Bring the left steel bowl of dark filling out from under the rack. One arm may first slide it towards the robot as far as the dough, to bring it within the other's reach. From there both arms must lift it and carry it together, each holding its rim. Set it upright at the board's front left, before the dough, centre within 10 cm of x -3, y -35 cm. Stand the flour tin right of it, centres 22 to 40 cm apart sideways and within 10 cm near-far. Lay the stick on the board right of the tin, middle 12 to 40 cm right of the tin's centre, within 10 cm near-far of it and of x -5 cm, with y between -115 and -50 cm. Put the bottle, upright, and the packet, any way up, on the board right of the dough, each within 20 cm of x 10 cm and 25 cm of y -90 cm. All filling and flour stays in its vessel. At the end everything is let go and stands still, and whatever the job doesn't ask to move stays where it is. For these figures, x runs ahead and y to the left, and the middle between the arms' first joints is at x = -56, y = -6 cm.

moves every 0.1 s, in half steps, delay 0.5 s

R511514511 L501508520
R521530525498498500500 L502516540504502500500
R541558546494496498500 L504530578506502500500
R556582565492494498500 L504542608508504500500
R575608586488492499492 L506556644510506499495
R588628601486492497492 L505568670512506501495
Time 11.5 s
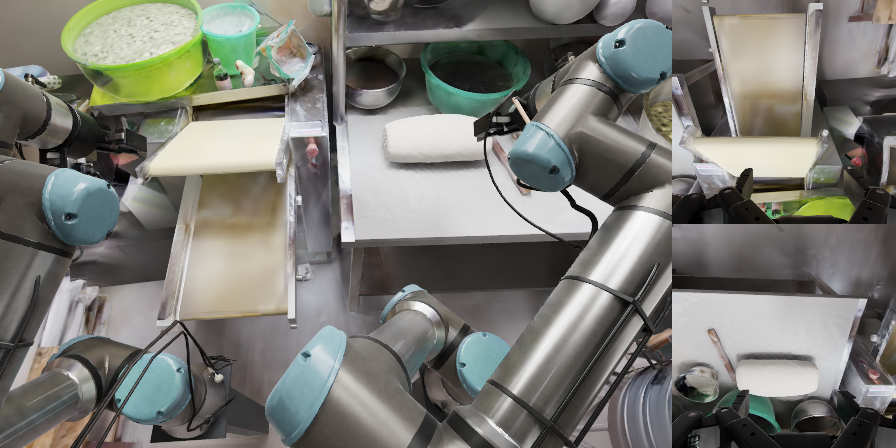C557 R578625384496587549400499494088 L398626373499588547400502495087

R596642613486492497488 L506576688514506501492
R603650619486490497489 L507580700516508501490
R605656622486490497492 L507582704516508501492
R607658624484490497493 L507584708516508501495
R607660624484490497492 L508582710516508499493
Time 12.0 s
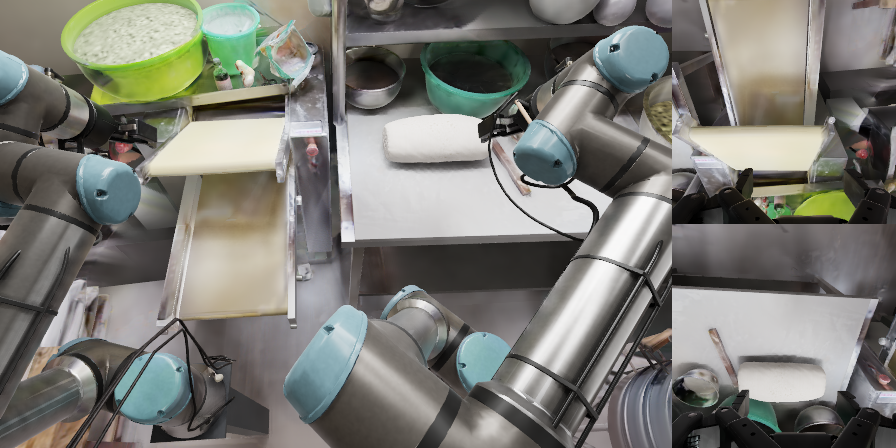C557 R585634391496588546400500492088 L399630386500586550400502496087

R609656626484490497492 L508582710516508499500
R609658626486490497492 L508584710516508499495
R609658626486490497492 L508584710516508501495
R609658626486490497492 L508584710516506501494
R609658626484490497493 L508584712516506501495
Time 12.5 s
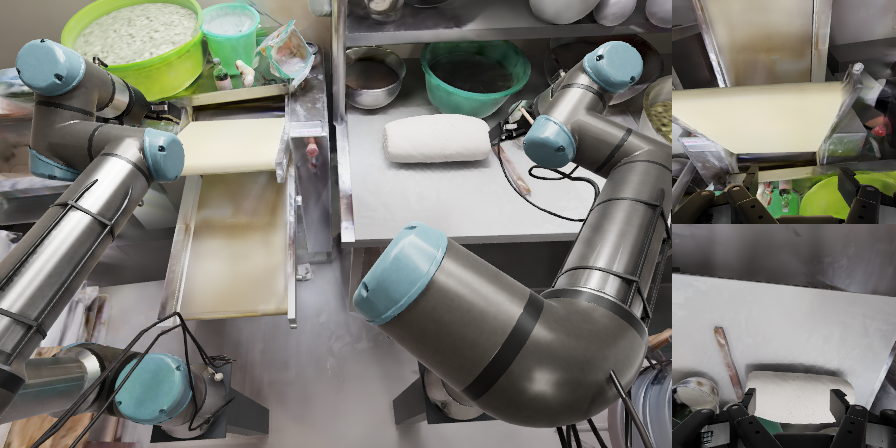C557 R600656409495592539401500487074 L400642415502582557400502500078

R609658626484490497492 L508584712516506501494
R607658626484490497493 L508584712516508499495
R601650619486490497493 L508584710516508499493
R594640611488490497493 L508584710516508499495
R579618592490492499495 L507580696516508501494
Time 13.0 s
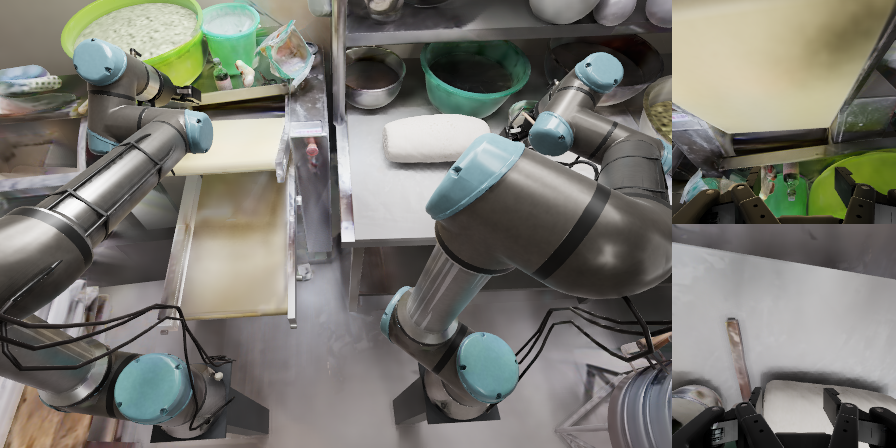C557 R617680428495595531402500482065 L402654447504577563400501505073

R566600576490494499500 L506574684514506501495
R545568552494496498500 L504564654512506501500
R528544533 L505554628510504499500
R515524517 L503538588508504500500
R509512510 L501524556
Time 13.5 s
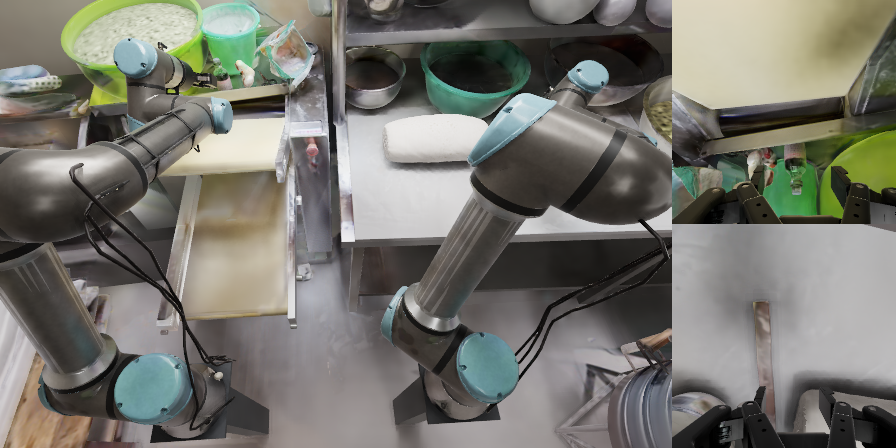C557 R631700445495597524403500478057 L403665476506573569400501508068

R504506506 L500514530
R502504504 L499508516
L498504508
L498502504
hold
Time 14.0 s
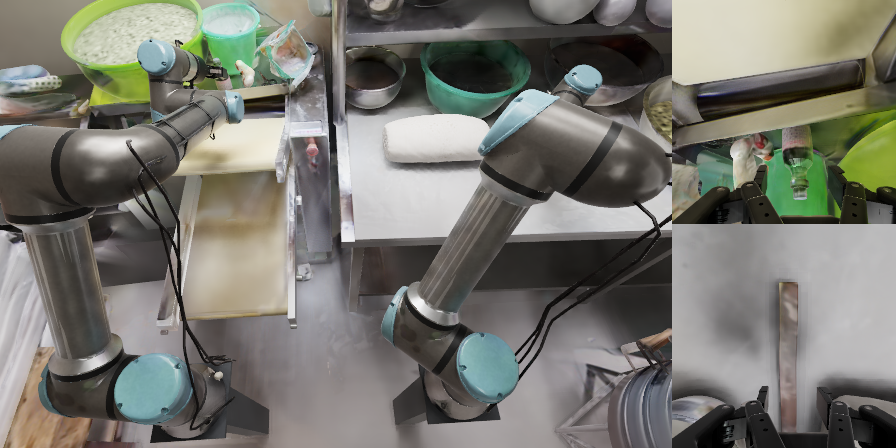C557 R639712454495598520403500475052 L404675501508568573401500511062

hold
hold
hold
hold
hold
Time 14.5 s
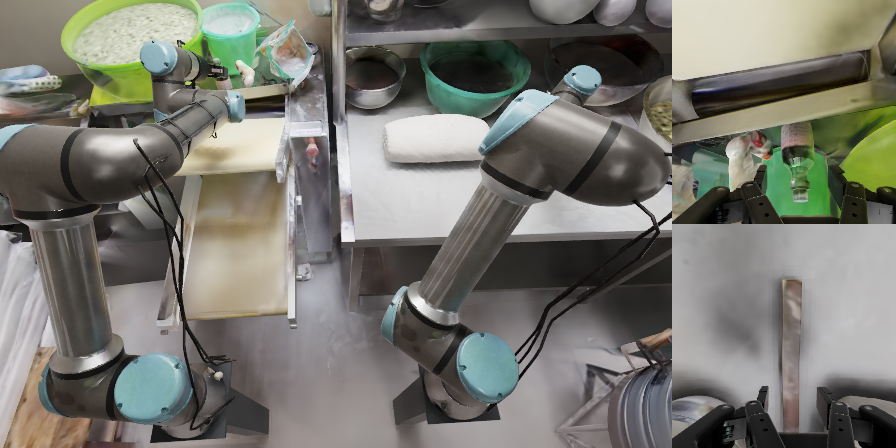C557 R640713455495598520403500475052 L404676504509567574401500512062

hold
R500496500
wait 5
R500512502 L501506510500496500500
R498522504500498500500 L501516522500492500500
R498542508 L504530538500486500500
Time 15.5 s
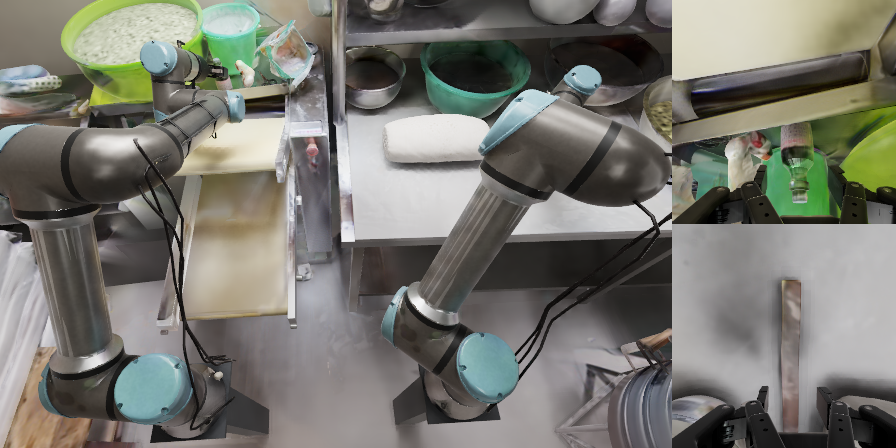C557 R640713454495598520403500475052 L404677504509567574401500512062

R497560510498496502500 L505546554500484500500
R497568512 L505554560498486500500
R495570512 L505554560500488500500
R497566514 L503554558500492500500
R497562514 L503552554
R497554512 L503546546
R497546510 L502540538
R498534506500500500460 L501528526498500500460
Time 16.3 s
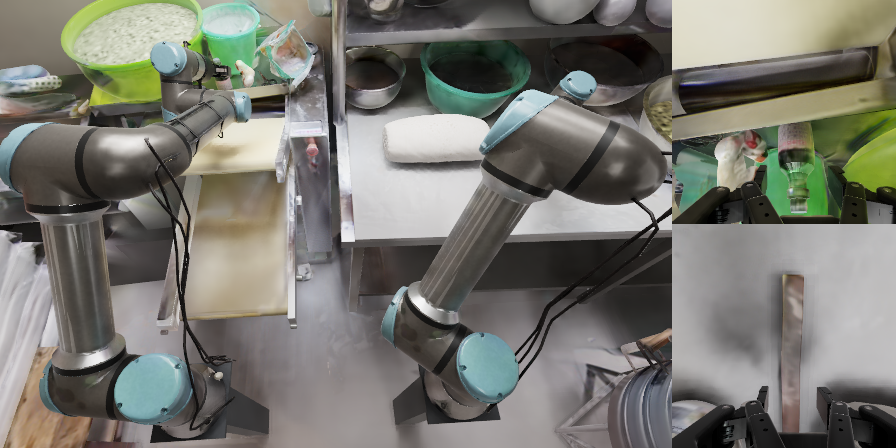C557 R639718455494598520403500474052 L404680509504567574400500506062

R498522504500500500460 L501520516498500500460
R500514502500500500460 L501514510498500500460
R500510500 L500510506
R498508500500500500464 L500508504500500500460
R498508500500500500475 L500508502500500500460
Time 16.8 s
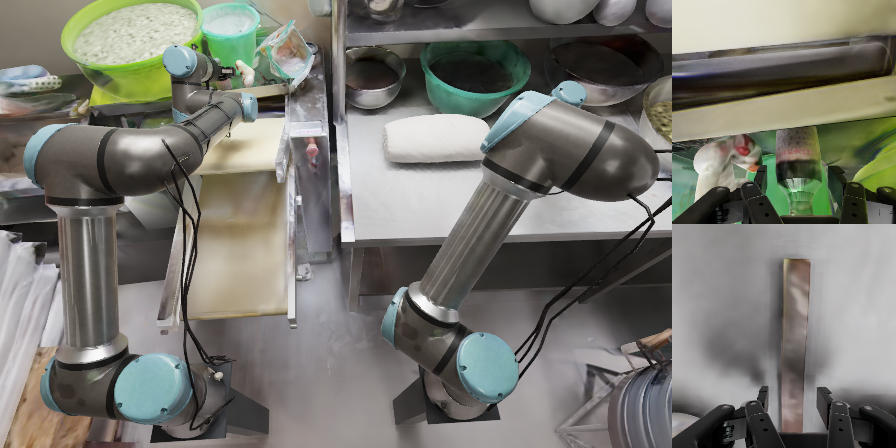C557 R639726457494598520404499473052 L405687517502567575400500503062

R498508498500500500476 L500508502500500500460
R498508498500500500476 L500508500500500500460
R498508498 L500508500
R498508496 L500508498
R498508496 L500506498
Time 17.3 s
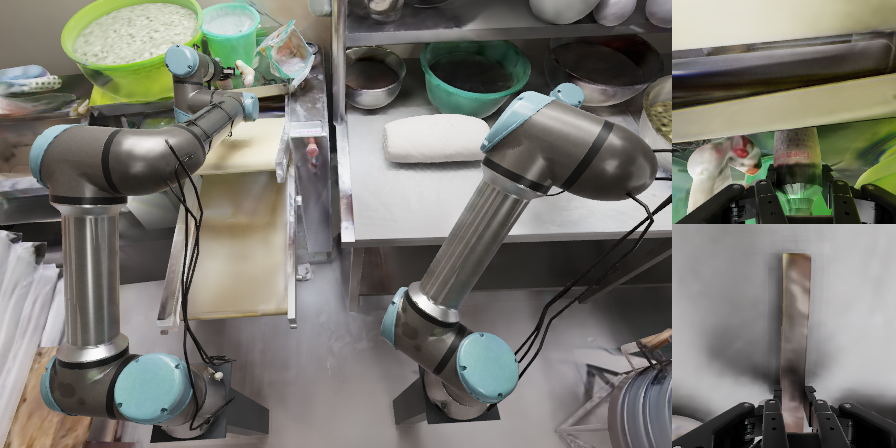C557 R639728458494598520404500473025 L405688518502567574400500503044

R498508496 L500506498
R498508496 L500506498
R498508496 L500506498
R498508496 L500506498
R498508496 L500506498
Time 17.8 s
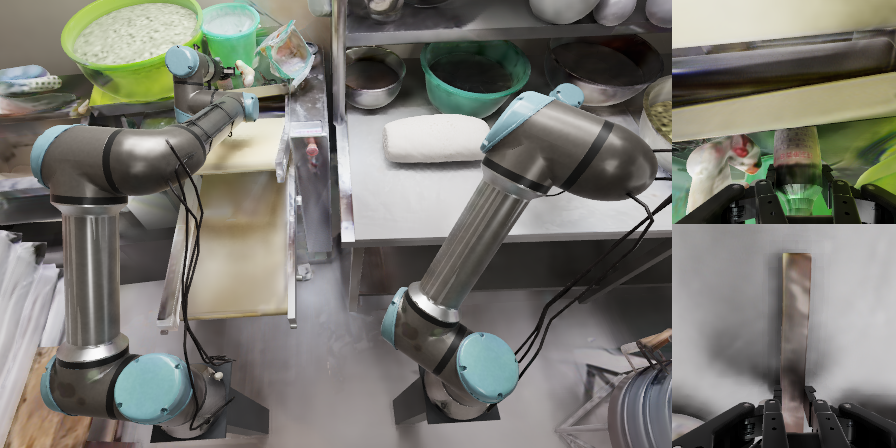C557 R639728458495598521404500473025 L405688519502566575400500503044

R498508496 L500506498
R498506496 L500506498
R498506496 L500506498
R498506496 L500506498
R498508496 L500506498
R498508496 L500506498
R498508496 L500506498
R498508496 L500506498
R498508496 L500506498
R500500492 L502498498
R503494488 L504488496
R513486473 L506470496
R522476461 L510452493
R539472440 L517430489500502500490
R552468425 L523406485502504500490
R565474404 L539398472502510500490
R574480390 L550396459502516500490
R580488383 L577406440500526500490
R582492383 L596414427500534500490
R570500396 L624430415500542500490
R561506411 L645442408502548500490
